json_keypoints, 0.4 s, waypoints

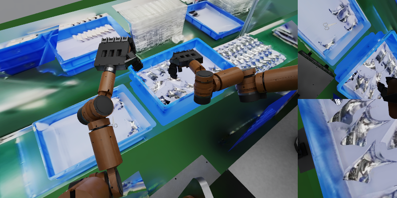R 541 -251 207, -12 23 -97, -42 87 26, 71, tips -94 -69 153, -118 -143 154, -94 -161 152, -37 -90 43, -19 -109 35. L 575 18 418, -1 -47 -88, 99 -10 3, 76, tips -96 68 154, -121 147 154, -97 167 152, -37 91 42, -18 109 35. Camera -5 353 986, 50 -36 -79, -59 -81 0
{"right": {"points": [554.7, -278.8, 323.3, 559.7, -291.0, 195.6, 521.9, -211.6, 218.9], "thumb": [-93.5, -69.2, 152.9], "index": [-118.3, -143.0, 153.7], "middle": [-93.7, -161.5, 151.6], "ring": [-37.3, -90.4, 42.5], "little": [-19.0, -109.1, 34.6]}, "left": {"points": [576.4, 74.6, 524.2, 622.6, 13.7, 419.9, 526.9, 22.8, 416.6], "thumb": [-95.6, 68.5, 153.8], "index": [-120.9, 147.0, 153.6], "middle": [-96.8, 166.8, 151.9], "ring": [-37.1, 90.7, 42.2], "little": [-18.3, 109.1, 34.8]}}

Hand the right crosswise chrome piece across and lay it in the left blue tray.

{"right": {"points": [553.3, -279.9, 289.9, 558.3, -291.9, 162.4, 522.2, -212.9, 185.2], "thumb": [-93.6, -69.5, 152.6], "index": [-118.7, -143.3, 153.7], "middle": [-93.8, -161.6, 151.5], "ring": [-37.5, -90.6, 42.4], "little": [-19.3, -109.4, 34.0]}, "left": {"points": [576.3, 74.6, 524.1, 622.2, 13.7, 419.9, 527.2, 22.8, 416.5], "index": [-120.3, 146.3, 153.7], "middle": [-96.2, 166.1, 152.0], "ring": [-37.3, 90.8, 41.9], "little": [-18.5, 109.2, 34.3]}}
